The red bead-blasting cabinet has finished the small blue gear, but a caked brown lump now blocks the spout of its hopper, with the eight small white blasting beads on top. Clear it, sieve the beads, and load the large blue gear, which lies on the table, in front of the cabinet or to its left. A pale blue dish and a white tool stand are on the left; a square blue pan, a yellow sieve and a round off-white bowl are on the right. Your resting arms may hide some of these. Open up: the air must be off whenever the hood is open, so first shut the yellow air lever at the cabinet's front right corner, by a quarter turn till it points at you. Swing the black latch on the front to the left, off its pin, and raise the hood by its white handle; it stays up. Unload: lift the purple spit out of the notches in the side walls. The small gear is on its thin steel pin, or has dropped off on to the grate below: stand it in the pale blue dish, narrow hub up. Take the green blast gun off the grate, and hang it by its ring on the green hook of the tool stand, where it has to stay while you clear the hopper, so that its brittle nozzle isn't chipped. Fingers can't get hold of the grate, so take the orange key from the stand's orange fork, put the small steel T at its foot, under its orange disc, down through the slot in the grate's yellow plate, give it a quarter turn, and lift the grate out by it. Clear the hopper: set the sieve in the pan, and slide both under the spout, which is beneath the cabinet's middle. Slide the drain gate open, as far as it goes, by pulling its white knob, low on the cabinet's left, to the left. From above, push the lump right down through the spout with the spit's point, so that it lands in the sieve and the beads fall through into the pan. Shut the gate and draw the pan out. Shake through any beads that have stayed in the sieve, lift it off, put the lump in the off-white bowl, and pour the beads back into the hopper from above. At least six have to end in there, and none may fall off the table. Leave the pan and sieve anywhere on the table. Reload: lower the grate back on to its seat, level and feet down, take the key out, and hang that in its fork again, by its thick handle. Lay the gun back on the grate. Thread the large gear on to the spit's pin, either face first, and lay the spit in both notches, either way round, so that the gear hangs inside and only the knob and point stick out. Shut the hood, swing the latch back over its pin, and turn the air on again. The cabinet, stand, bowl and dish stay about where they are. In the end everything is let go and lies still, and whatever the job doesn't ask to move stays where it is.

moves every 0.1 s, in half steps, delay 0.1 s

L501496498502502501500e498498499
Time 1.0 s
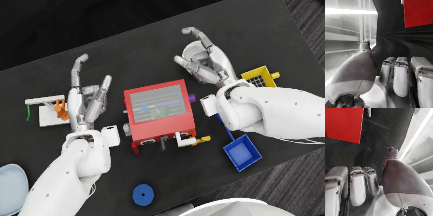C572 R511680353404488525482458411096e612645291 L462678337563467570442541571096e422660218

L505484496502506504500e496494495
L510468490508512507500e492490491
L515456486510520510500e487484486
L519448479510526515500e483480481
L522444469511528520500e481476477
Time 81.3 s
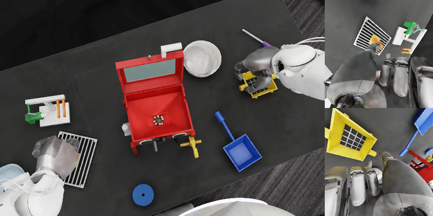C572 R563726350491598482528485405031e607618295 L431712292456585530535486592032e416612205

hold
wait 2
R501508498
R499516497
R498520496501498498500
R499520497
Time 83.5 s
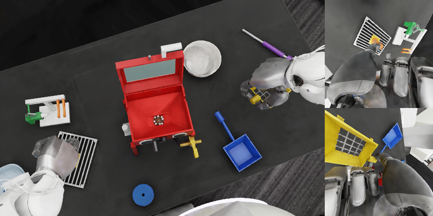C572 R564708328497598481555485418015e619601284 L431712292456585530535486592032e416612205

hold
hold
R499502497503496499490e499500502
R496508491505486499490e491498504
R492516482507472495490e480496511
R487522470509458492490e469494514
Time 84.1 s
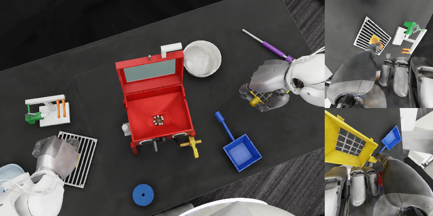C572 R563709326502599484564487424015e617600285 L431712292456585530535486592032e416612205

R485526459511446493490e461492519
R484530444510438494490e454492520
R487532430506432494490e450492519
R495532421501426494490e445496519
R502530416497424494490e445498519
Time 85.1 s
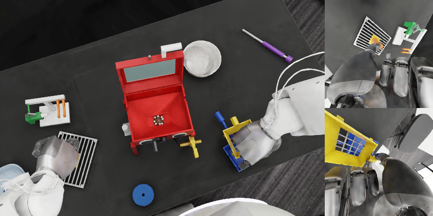C572 R565723288519598497592484537015e593599293 L431712292456585530535486592032e416612205

R513502473494478499490e484502504
R504502489497494501490e495502501
R501500498
hold
hold
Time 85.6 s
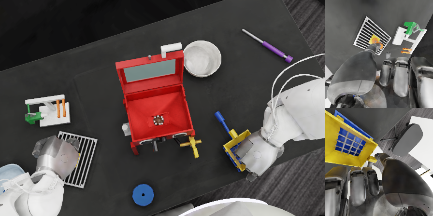C572 R567723285519598496588484545015e590599294 L431712292456585530535486592032e416612205

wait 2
R500508500
R500518500
R501520498499502502490
R503520499
R502520501499502502490
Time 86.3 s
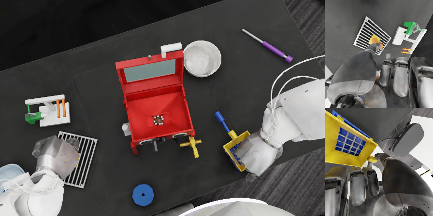C572 R567727285519598496588485545015e590602295 L431712292456585530535486592032e416612205

R500520500
R500510500500502500519
R500502500500502500519
R500500500502500501511
hold
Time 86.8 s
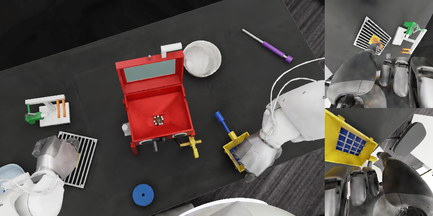C572 R567729285518598495589486544028e590603295 L431712292456585530535486592032e416612205

hold
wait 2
R497454501
R495406501
R494440503
R497486501
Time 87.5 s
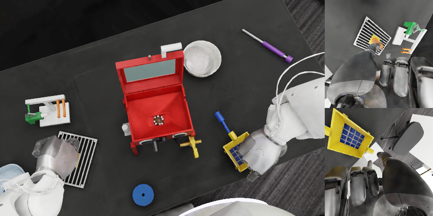C572 R566718285518598496589486544028e591595292 L431712292456585530535486592032e416612205

hold
hold
hold
R492504521504498500500e491504504
R467512569513496501500e471514511
R435518613522492506500e450524515
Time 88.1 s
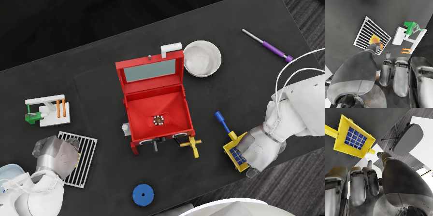C572 R563719292518598501588484544028e588596292 L431712292456585530535486592032e416612205

R413518623527488509500e440530516
R407512606524488511500e446530513
R434504563514492508500e465522508
R472502521505498503500e485508503
R496502502
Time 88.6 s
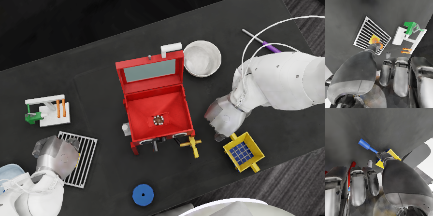C572 R545721315510598519586482548028e578602295 L431712292456585530535486592032e416612205

hold
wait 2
R496504511e496508502
R486512536e491528508
R480516551e489542512
R484514539e492534509
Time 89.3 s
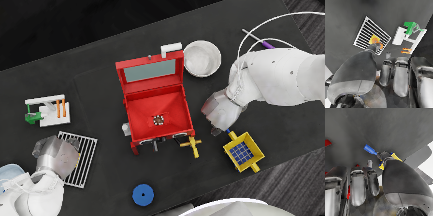C572 R543723322510598519586482547028e577605296 L431712292456585530535486592032e416612205

R494506515e495514504
hold
hold
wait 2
R500508500
R502516501
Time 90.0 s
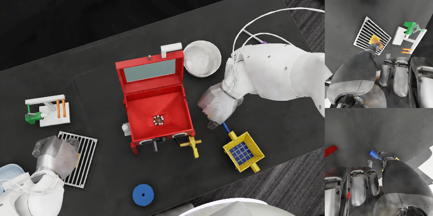C572 R542725324510598519586482547028e576609297 L431712292456585530535486592032e416612205

R503520502
R503520502
R502520501
R502520501
R500512500500500500476
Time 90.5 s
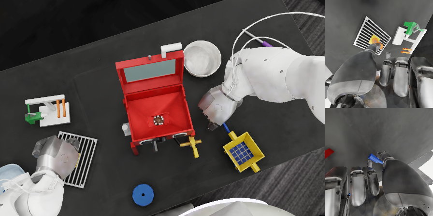C572 R543730324510598519586482548028e575613298 L431712292456585530535486592032e416612205

R500502500500500500476
R500500500500500500494
R500500500500500500494
R500500500500500500494
R506500510500510500490
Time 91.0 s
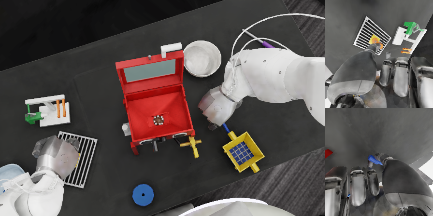C572 R543730324510598519586482548014e575614298 L431712292456585530535486592032e416612205

R510498522500520500490
R516498525500524500490
R510500515500514500490
R511502513501514498490
R514500520500522500490
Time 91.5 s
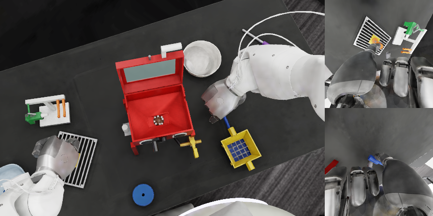C572 R545730329513598517593482532014e578615298 L431712292456585530535486592032e416612205

R516500521500524500490
R517500519500524500490
R517500519500526500490
R515500518500522500490
R516500516500524500490
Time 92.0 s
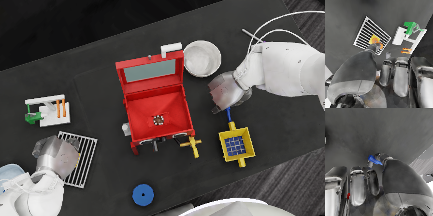C572 R550730335516598514598482510014e582615299 L431712292456585530535486592032e416612205

R521500516500530500490
R515500513500522500490
R515500513500524500490
R520500514500532500490
R514500508500520500490
